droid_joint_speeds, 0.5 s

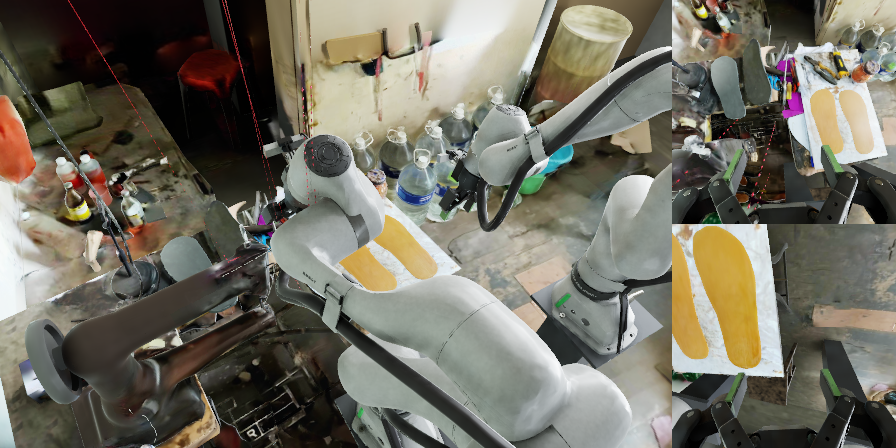R joints 44 -13 -20 -162 21 154 4, 342 -116 124, -1 25 -97, 6 -97 -25, 90. L joints 4 -63 7 -161 1 126 10, 347 353 397, 48 -2 -88, -1 -100 2, 90. Camera -266 591 1173, 55 -30 -78, -47 -88 1

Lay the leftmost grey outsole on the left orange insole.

[-0.22, -0.16, -0.18, -0.02, -0.11, -0.15, -0.20, 0.00, 0.00, 0.00, 0.00, 0.00, 0.00, 0.00, 0.00, 0.00]
